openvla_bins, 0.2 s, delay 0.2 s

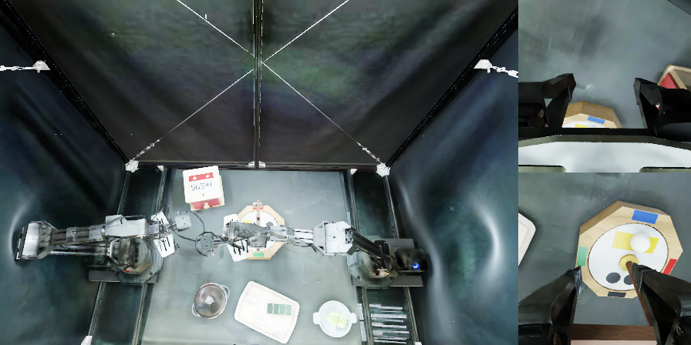R -72 252 1061, -1 37 93, -24 -90 36, 51. L -311 240 1067, 20 35 92, -39 -83 40, 64. Camera 1247, 1 -44 -90

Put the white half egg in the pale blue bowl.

127 119 148 127 133 119 200 128 128 128 128 128 128 255
